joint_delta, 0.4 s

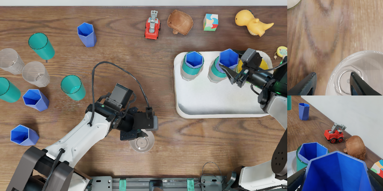R joints -20 98 44 27 -66 -37, 406 -239 185, 66 72 -19, 75 -63 22, 60. L joints -29 84 40 -31 36 55, 188 41 78, -8 -61 -79, -99 0 11, 38. Camera 35 51 906, 32 -1 -95, -1 -100 1

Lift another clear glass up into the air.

R493553574445475587489 L500500500501496500462
